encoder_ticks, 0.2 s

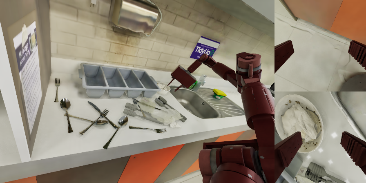R joints 58 26 -69 -26 144 81 18, 495 -958 79, 29 7 -96, -88 -38 -29, 64. L joints 74 89 -77 -82 10 45 -16, 484 391 -437, 53 -1 -85, -3 -100 0, 92. Base. Head -49 40. Camera 206 -33 491, 45 -73 -51, -70 -65 30
2713,2343,1268,1748,3681,2964,2258,64,2887,3066,1172,1111,2159,2558,1864,92,0,0,2048,1493,2503

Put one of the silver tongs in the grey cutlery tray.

2821,2348,1221,1693,3629,2985,2233,63,2888,3066,1172,1111,2159,2558,1864,92,0,0,2048,1494,2503
